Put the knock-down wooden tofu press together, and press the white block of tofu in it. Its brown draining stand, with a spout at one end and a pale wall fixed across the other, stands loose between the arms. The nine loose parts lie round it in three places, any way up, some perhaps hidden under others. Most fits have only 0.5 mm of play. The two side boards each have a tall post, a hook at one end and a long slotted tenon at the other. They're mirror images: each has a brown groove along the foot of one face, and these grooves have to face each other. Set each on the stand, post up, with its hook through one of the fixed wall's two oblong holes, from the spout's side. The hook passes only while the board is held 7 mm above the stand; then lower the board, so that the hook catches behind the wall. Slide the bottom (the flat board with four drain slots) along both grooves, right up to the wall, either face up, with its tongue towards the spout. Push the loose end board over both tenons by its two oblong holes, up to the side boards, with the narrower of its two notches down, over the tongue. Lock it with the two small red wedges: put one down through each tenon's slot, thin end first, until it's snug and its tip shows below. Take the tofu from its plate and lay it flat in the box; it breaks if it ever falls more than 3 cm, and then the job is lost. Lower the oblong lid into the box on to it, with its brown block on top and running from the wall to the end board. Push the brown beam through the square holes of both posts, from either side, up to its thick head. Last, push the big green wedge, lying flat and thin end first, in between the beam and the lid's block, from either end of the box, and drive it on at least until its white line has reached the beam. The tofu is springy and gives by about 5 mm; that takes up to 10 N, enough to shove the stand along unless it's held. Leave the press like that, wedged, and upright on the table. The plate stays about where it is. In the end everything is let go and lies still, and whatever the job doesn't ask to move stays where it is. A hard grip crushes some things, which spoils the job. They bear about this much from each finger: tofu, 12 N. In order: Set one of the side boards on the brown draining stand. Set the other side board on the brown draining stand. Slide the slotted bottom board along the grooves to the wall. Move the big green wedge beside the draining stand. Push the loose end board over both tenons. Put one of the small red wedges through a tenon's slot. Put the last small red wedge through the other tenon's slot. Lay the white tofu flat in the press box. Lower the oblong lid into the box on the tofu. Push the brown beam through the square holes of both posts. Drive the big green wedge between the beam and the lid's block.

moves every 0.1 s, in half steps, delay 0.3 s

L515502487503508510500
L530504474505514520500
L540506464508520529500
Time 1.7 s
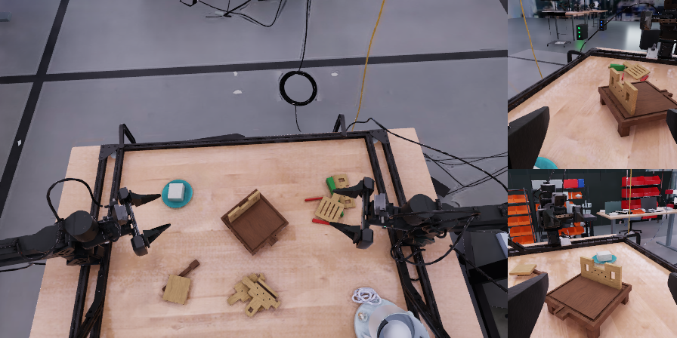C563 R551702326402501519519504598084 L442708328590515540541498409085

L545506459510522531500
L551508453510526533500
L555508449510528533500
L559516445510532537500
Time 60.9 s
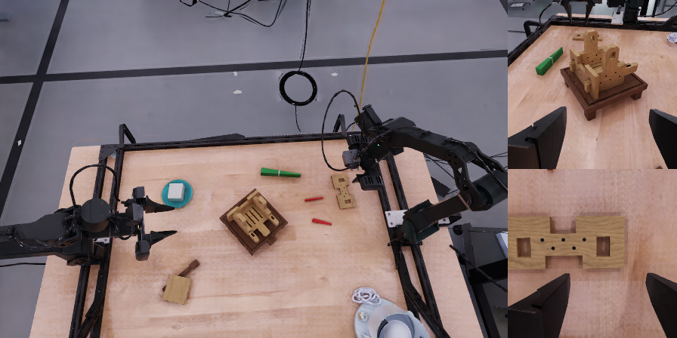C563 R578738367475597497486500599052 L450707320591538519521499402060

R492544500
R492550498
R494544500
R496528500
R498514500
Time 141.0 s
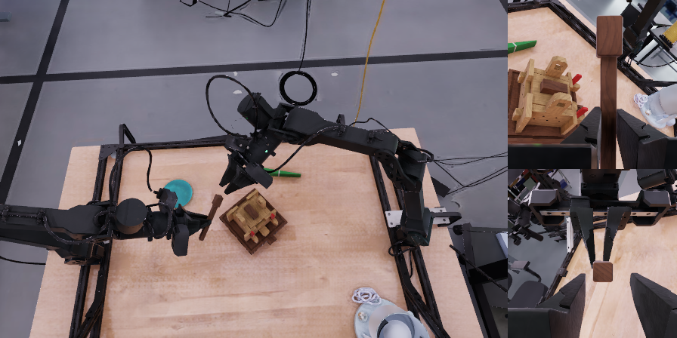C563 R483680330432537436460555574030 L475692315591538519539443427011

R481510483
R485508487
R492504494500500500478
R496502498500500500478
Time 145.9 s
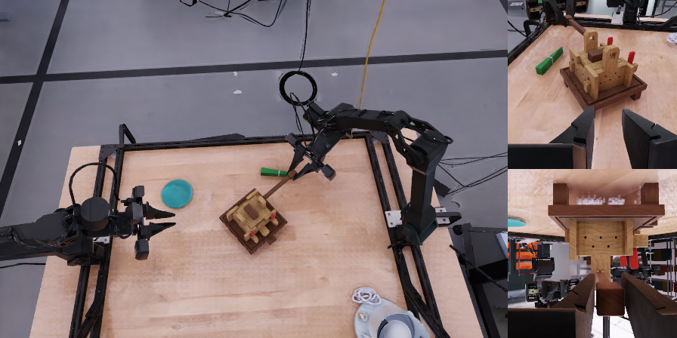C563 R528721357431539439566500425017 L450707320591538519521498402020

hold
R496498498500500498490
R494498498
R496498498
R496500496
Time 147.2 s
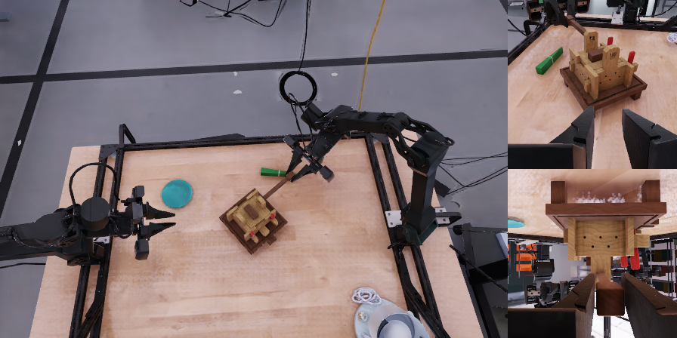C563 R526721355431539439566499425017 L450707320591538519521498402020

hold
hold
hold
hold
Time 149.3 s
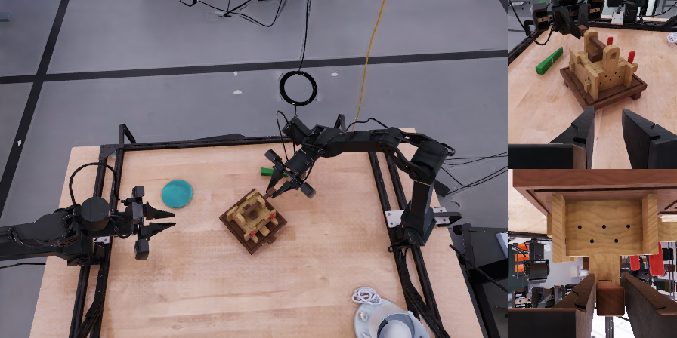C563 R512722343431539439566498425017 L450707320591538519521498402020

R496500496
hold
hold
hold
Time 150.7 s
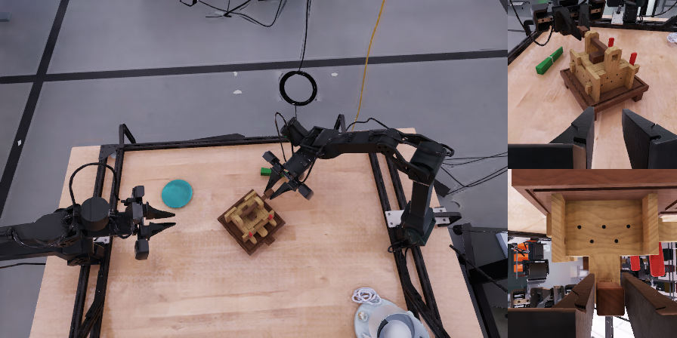C563 R510722342431539439566499425017 L450707320591538519521498402020

R496500498
hold
hold
hold
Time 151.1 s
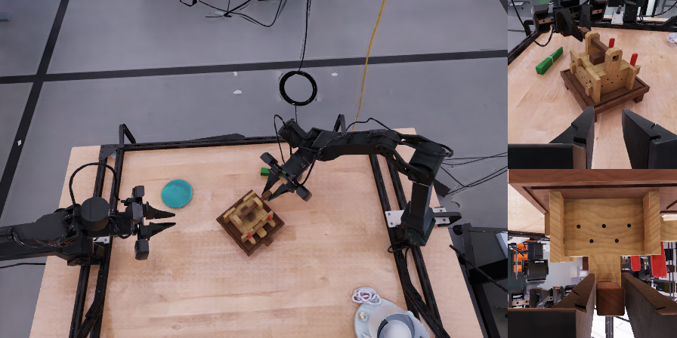C563 R509722341431539439566499425017 L450707320591538519521498402020

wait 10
R494498496
R487498489
R485500489
R489500491
R492500494
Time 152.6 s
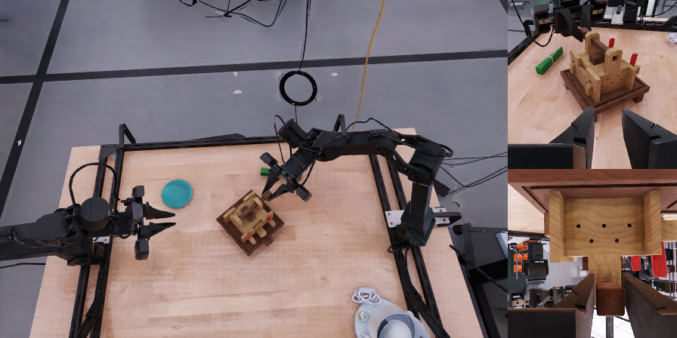C563 R508722340431539439566499425017 L450707320591538519521498402020

R492500494
R494500496
hold
hold
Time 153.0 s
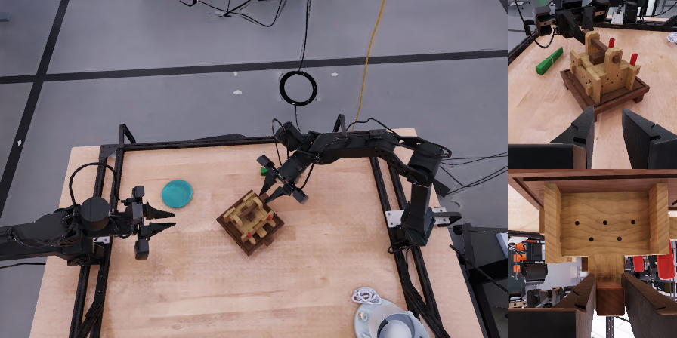C563 R506722338431539439566499425017 L450707320591538519521498402020

hold
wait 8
R500498500500500502514
R500500500500500502509
R500500502500500500507
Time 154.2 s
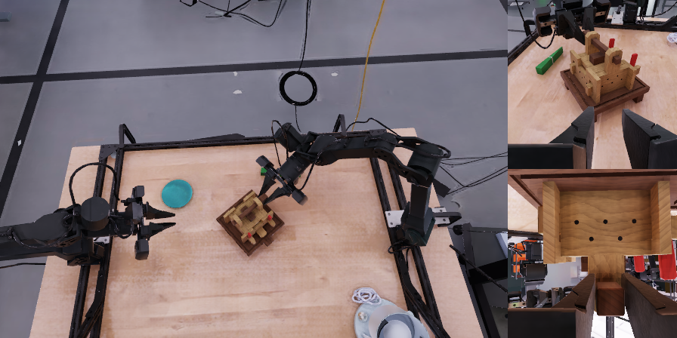C563 R506722338431539439566498425017 L450707320591538519521498402020

hold
hold
hold
R509496509
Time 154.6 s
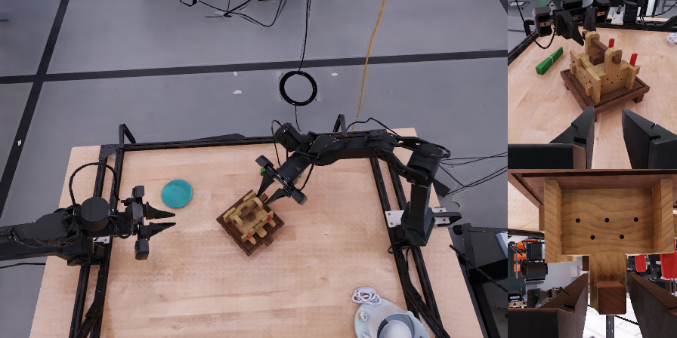C563 R506722338431539439566499425026 L450707320591538519521498402020

R521492517
R536488538502506494500
R547488551505510488500
R546518571510534469500
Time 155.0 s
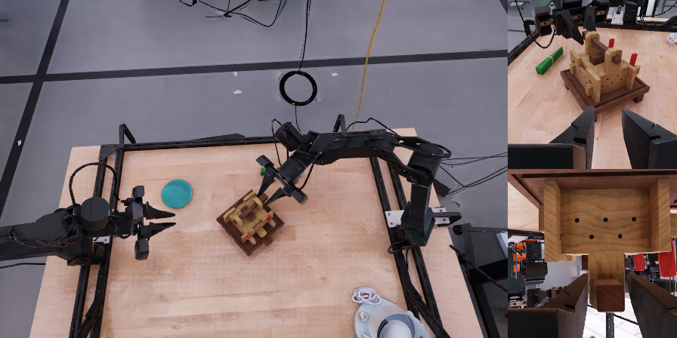C563 R507721339431539439566498425026 L450707320591538519521498402020

R539550588517558451500
R534564596519574447500
R538564596519578453500
R533550580514570467500
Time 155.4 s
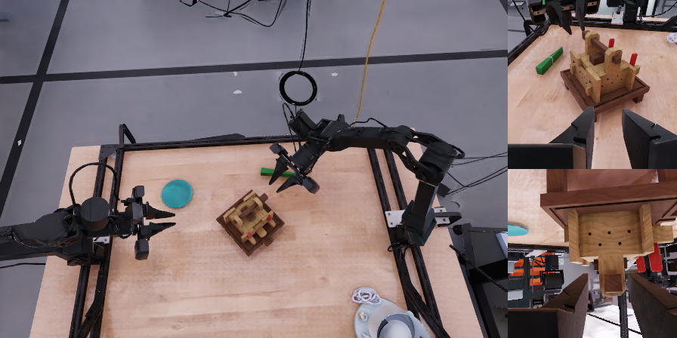C563 R515720348430547446559496419026 L450707320591538519521498402020

R528542566511562477500
R516526541509538489500
R511516523504522492500
R505506512502512496500
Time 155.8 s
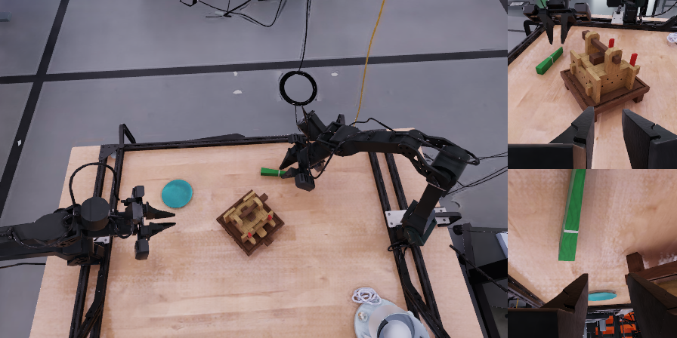C563 R522733366435575490509494401026 L450707320591538519521498402020

R505506510504510498500
R504506504
R500500504
hold
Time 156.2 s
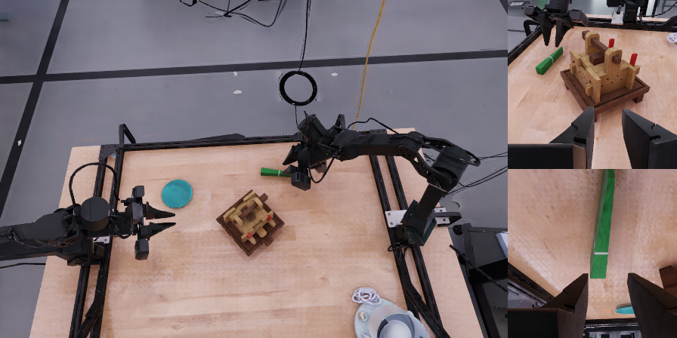C563 R525737372439579507489500401026 L450707320591538519521498402020

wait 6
R494518502
R488536501
R484542499
R486536501
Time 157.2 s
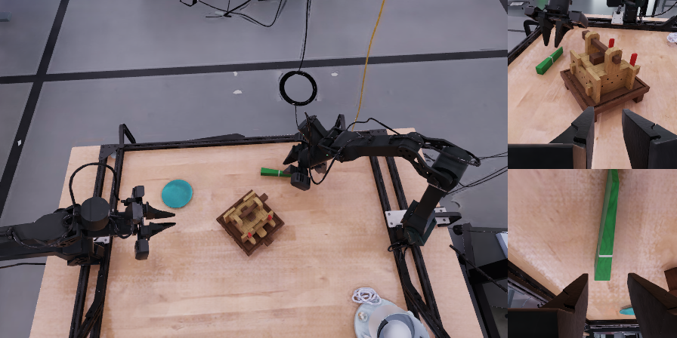C563 R525738372440579508487501401026 L450707320591538519521498402020

R490526501
R492520502
R496510502500500500474
R500504502500500498474
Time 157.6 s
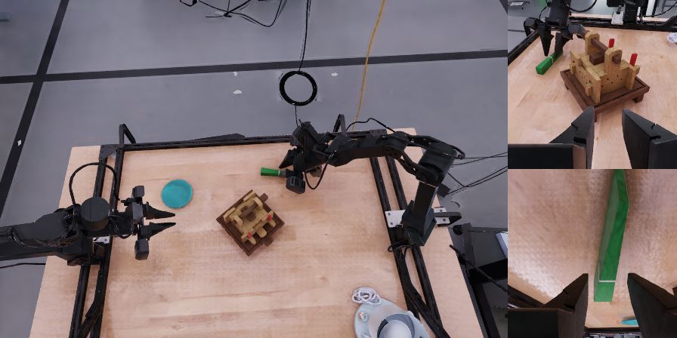C563 R522745372440579508487501401026 L450707320591538519521498402020

R498500500500500500486
R500500500500500500489
R500500500500500500489
R500500500500500500489
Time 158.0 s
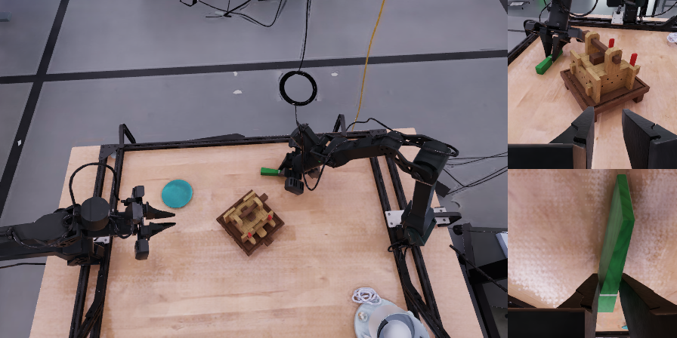C563 R521747372440580508487500401012 L450707320591538519521498402020

R500476500
R500450500
R498446500
R500456500
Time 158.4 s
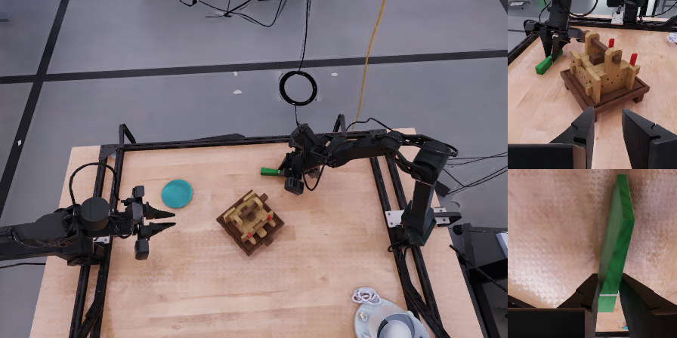C563 R521746373440580508487500401012 L450707320591538519521498402020

R500478498
R500492500
hold
hold
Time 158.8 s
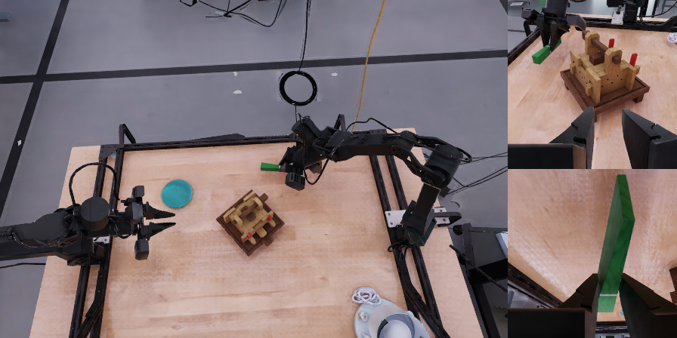C563 R521738372440580508487500401012 L450707320591538519521498402020

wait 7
R496488498506496500490 L505484510502500506500
R488474493514494501490 L511470519501500510500
R475446484532486502490 L518448533501502514508
R465424480546480503490 L522440541499504520508
R452404471560476504490 L525434546497504520511
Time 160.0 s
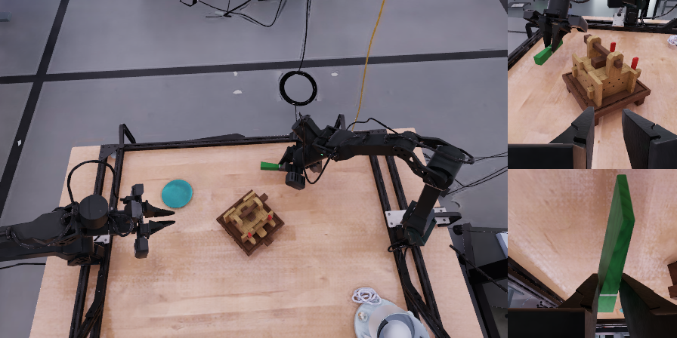C563 R521736372440579509488503401012 L450704322590538519521499402020

R446394467568474504490 L525442546495504522506
R440394460574476504490 L527448548493504520508
R436394462578478507490 L527450550493504520505
R433402456580484507490 L527458550491504517500
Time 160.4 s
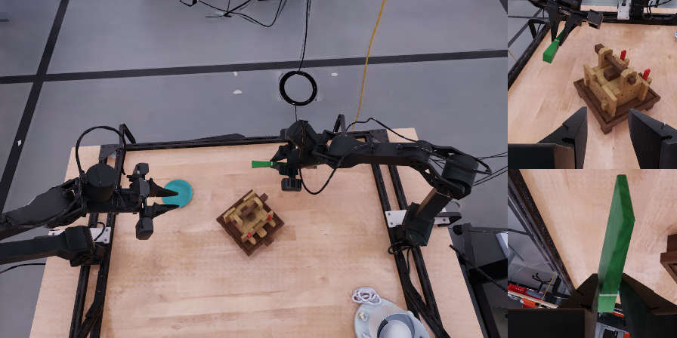C563 R513720367436572526503535406012 L455693330584551517520500402030

R427406453582488509490 L525462552489502515500
R419420447583494511490 L520476537489502511500
R413434443581500511490 L513486523494502508500
R427460451566506510490 L507496510
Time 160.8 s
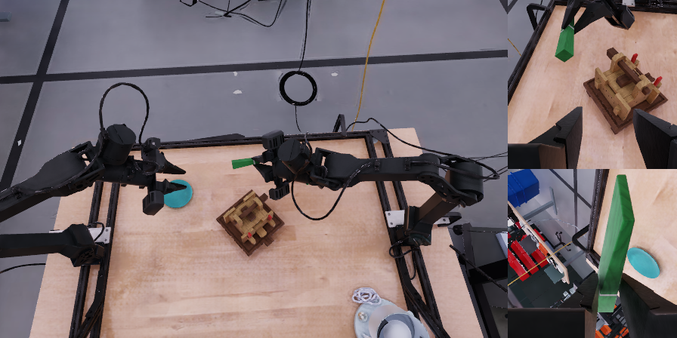C563 R499700359428549549513579440012 L460684340577563511517496402036

R442476460548510509490 L502498504
R465490478526508506490
R481498487512504503490
R492498496
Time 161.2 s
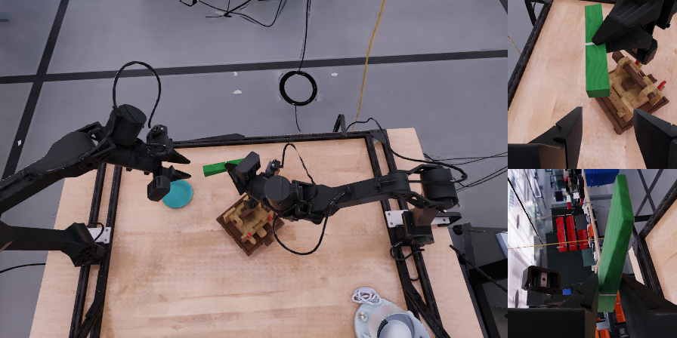C563 R483688349425514564507599487012 L462682344574567508517493402036

hold
hold
hold
hold
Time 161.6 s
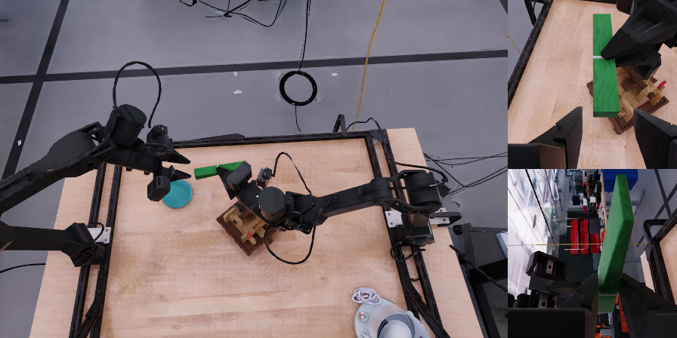C563 R479688347426506567505600496012 L462682344574567508517493402036

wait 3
L514512501
L528526504498498500500
L532530502
L526526504
L520520501
L516518503
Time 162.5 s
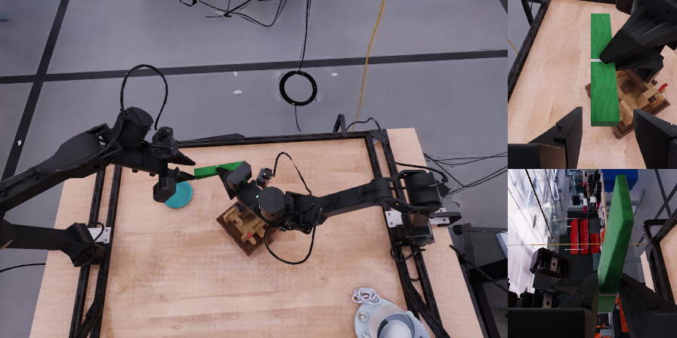C563 R479688347426506567505600496012 L466685344574567507517492402036

L510510503500498502475
L504504500500500502475
L500502500500500500485
L500500500500500500490
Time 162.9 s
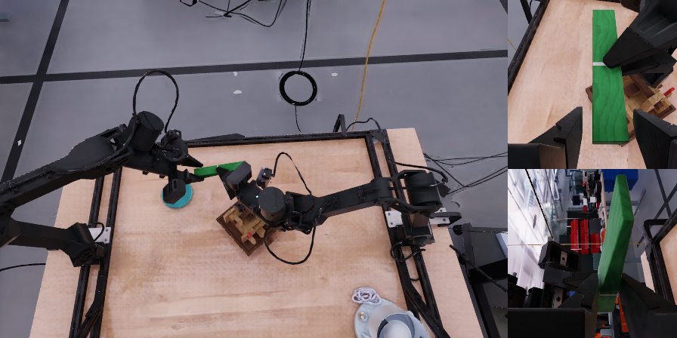C563 R479688347426506567505600496012 L469688345574567508517492402032

L500502500500500500490
L500498502502500500490
hold
hold
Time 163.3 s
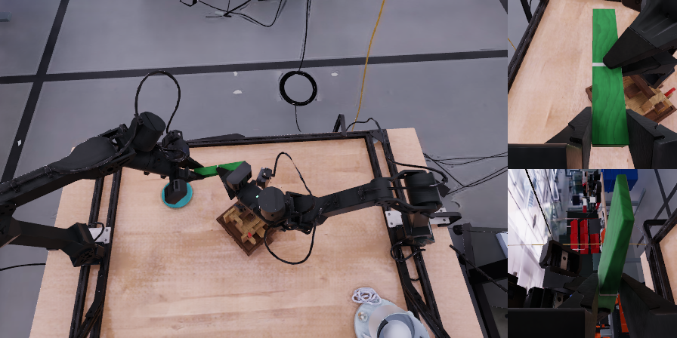C563 R479688347426507567505600496012 L470689345574567508517492402023

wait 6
R500502500500500498514
R500500500500500500510
R500502500500500500508
hold
hold
hold
R509500491
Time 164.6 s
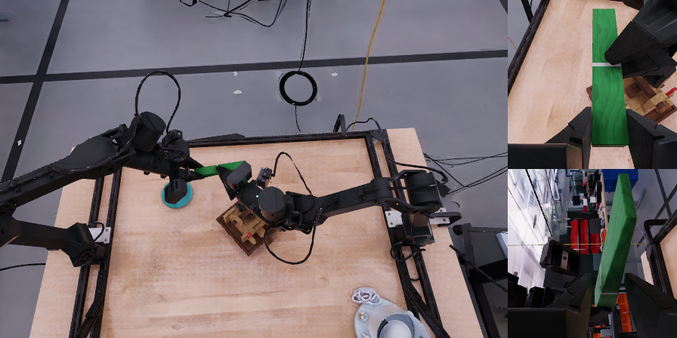C563 R479688347426506567505600496022 L470689345573567508518493402023

R519498481498498502500
R536496462 L504510504504510506490
R553492453500500498500 L505524510507520514490
R553484451518496467508 L509546523511544525490
R547478455532490436508 L512560531514562531490
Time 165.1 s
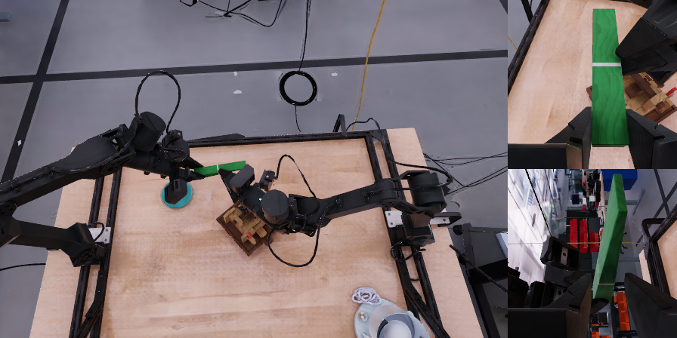C563 R481688344426507567506600496022 L470689345573568508517493402023

R545492457541484418513 L510574535511578525490
R547514457543482416508 L506576538505584516490
R545546455545480423511 L500574538496582504490
R545572455547478423507 L498572538492580494490
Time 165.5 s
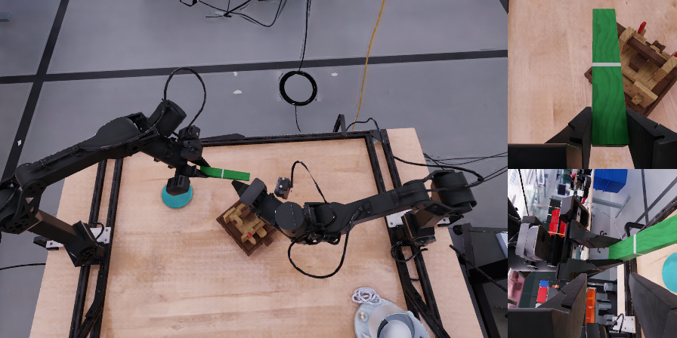C563 R491684334426519565533594511030 L472698350561579490484500401023

R543598458545478427505 L503560522489560487490
R540610462542478432500 L509550509491542485490
R534622466540478440500 L517534491494518492490
R532620470535478446500 L517524485498506496490
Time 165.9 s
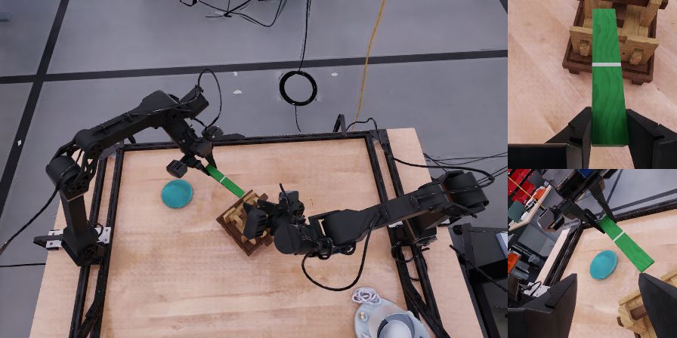C563 R500694325432538563571556543042 L472713357546578458434498425023

R517604487527484458500 L511512487
R502584500520488471500 L504502494
R489552511509494487500
R485530517
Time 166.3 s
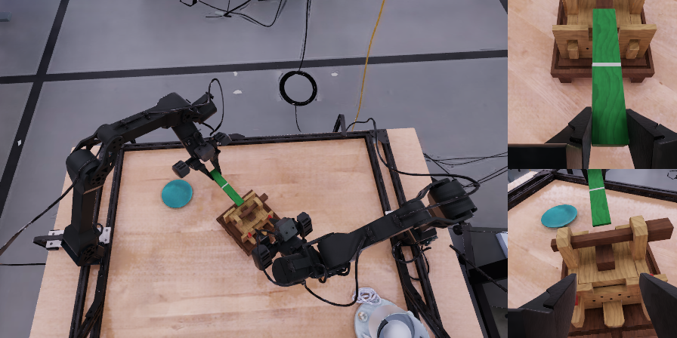C563 R507717318440549564577511563043 L474720356544574449425499434023

R489510511
R496504504
hold
hold
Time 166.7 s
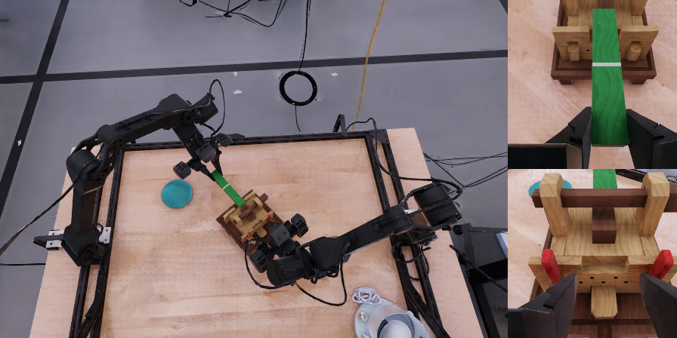C563 R505727321443550565575500566043 L475720356544574449425499434023

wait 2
R498500504 L502502494
R496504506 L505504490498500502490
R496504506 L509504483
R498502504 L515502479
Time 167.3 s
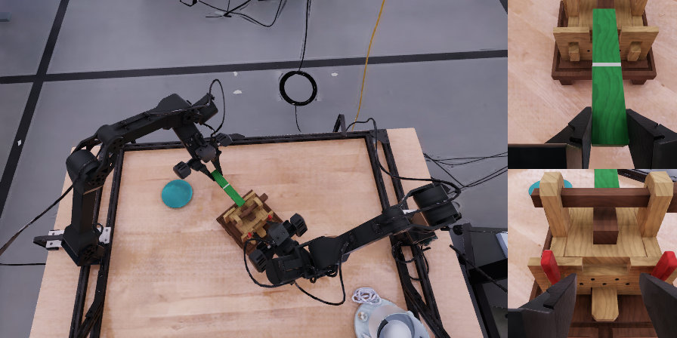C563 R505727321442550564574500567043 L475720356544574449425499434023

L520502475
L522500475
L522502473
L522502473
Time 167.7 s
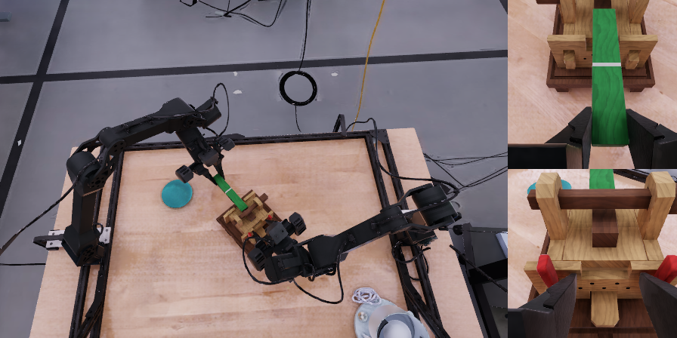C563 R504728321442550564575500567043 L477720352543574449425498434023

L522502475
L524504475
L519504479
L517504479
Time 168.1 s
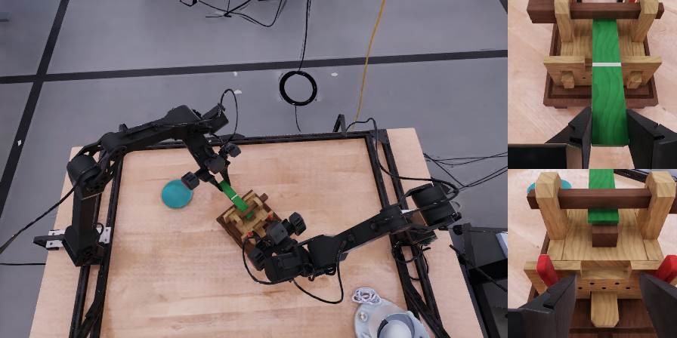C563 R504728322443550565575500567043 L481720347543574449425498434023

L513504483
L515504481
L513504483
L515504483
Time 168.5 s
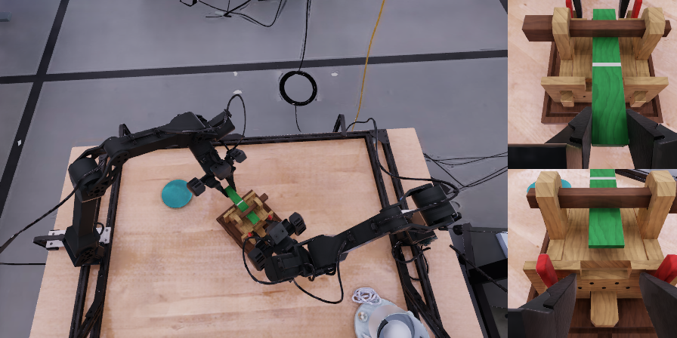C563 R505728322443550564575500567043 L485721343544574449425498434023

L513504483
L515504481
L515504481
L515506479
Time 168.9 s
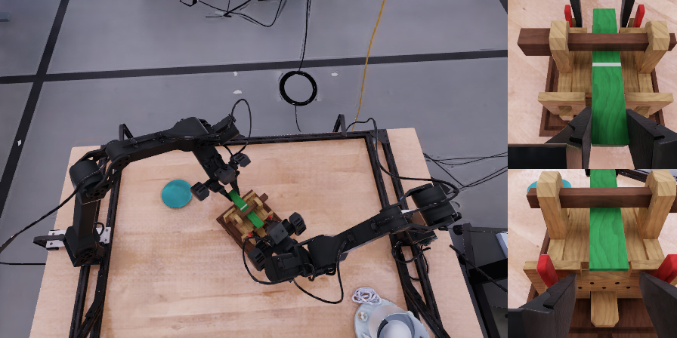C563 R505728322443550564575500567043 L488721340544574449425498433023

L513504481
L513504481
L509504485
L505504488
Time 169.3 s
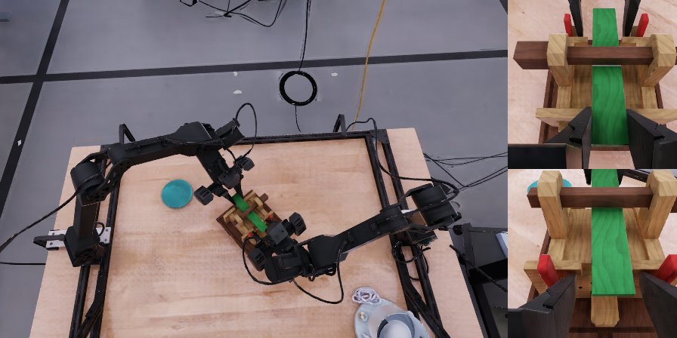C563 R505728321442551564574500567043 L491721337544575450426499433023

L502502492
L502502494
L502504494
L502504494
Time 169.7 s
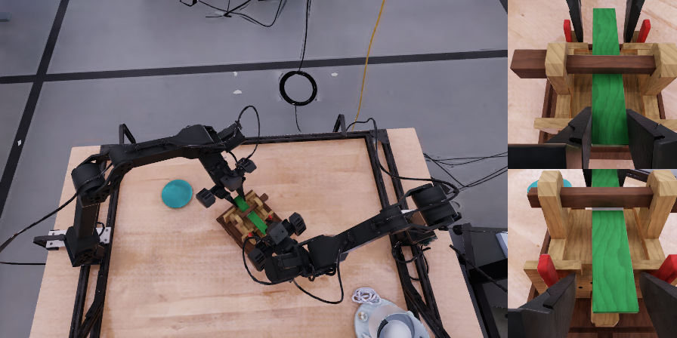C563 R505728321442551564574500567043 L492722336544575450426499433023

L502502494
L502502494
L502502492
L502502492
L500504494
L502502494
L500504494
L502502494498500498514
L500504494498500500510
L500502494498502500507
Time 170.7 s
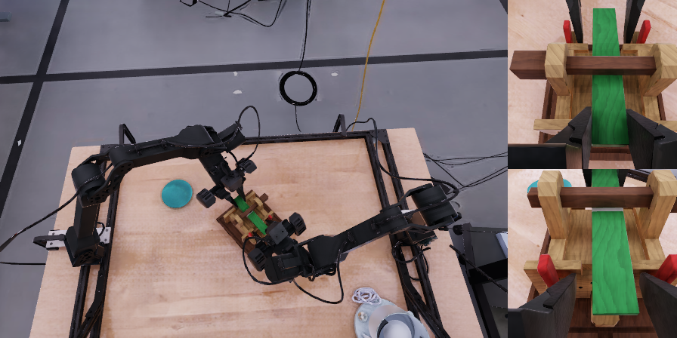C563 R505728321442551564574500567043 L492722336544575450426499433023

L500502504
hold
hold
R509496491 L493492510502498500500
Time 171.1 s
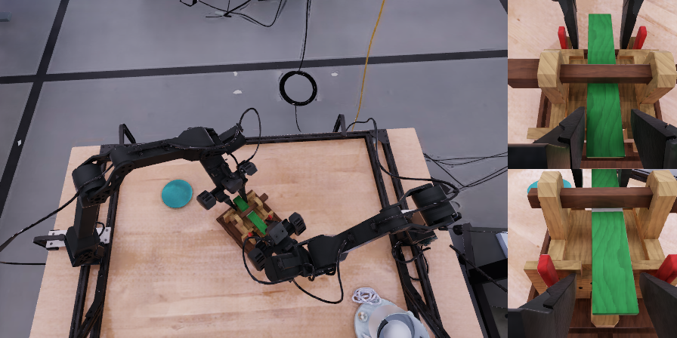C563 R504728322442550564575500567043 L492722334544574449425498434033

R517490483 L487484519
R530476470 L478466529
R539466458 L472452532
R541454454 L470436534
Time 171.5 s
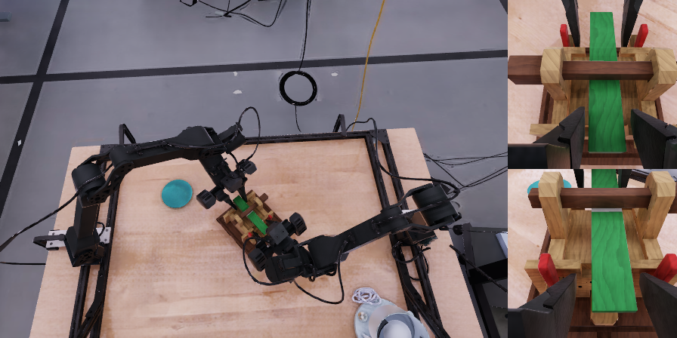C563 R505727321443550564574499567043 L492721336544574449426498433033

R539446456 L468428534500500502500
R526458473 L477442523
R515472483 L485462513
R506488492 L496484504
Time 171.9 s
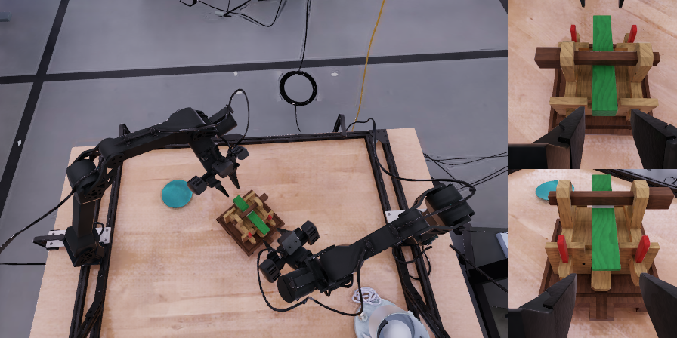C563 R513720313442550564574499567043 L486711343544574450426498433033

R502494496 L498496500
hold
hold
hold
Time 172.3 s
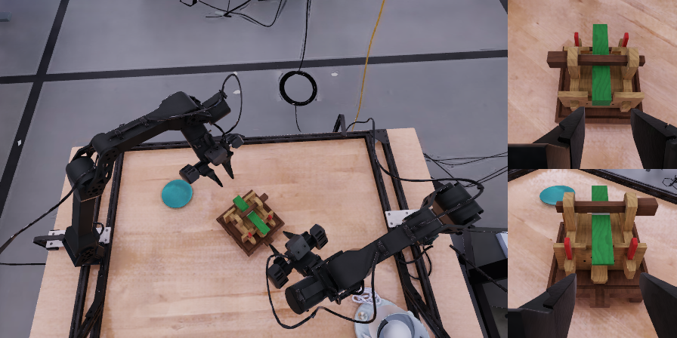C563 R515715309443550565575499567043 L483704345543575450426498433033

hold
hold
hold
hold
